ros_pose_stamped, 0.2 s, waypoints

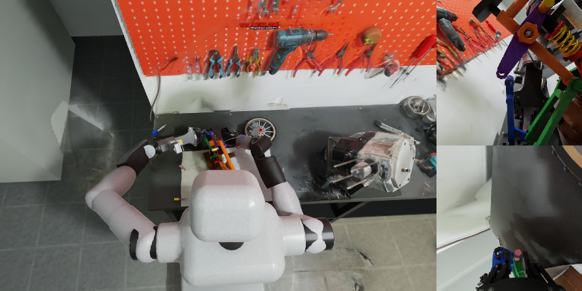R 526 7 54, 52 69 -50, -56 -17 -81, 19. L 518 70 97, 36 -93 -6, -73 -24 -64, 9. Camera -117 42 1152, 47 -3 -88, -5 -100 1
right_pose: {position: {x: 0.5265, y: 0.0065, z: 0.0543}, orientation: {x: -0.761, y: 0.416, z: -0.072, w: 0.493}}
right_gripper: {position: 0.0187}
left_pose: {position: {x: 0.5180, y: 0.0695, z: 0.0967}, orientation: {x: 0.421, y: -0.593, z: 0.665, w: 0.171}}
left_gripper: {position: 0.0093}

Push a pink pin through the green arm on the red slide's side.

right_pose: {position: {x: 0.5112, y: -0.0148, z: 0.0693}, orientation: {x: -0.763, y: 0.409, z: -0.075, w: 0.495}}
right_gripper: {position: 0.0188}
left_pose: {position: {x: 0.5180, y: 0.0695, z: 0.0967}, orientation: {x: 0.421, y: -0.593, z: 0.664, w: 0.172}}
left_gripper: {position: 0.0000}
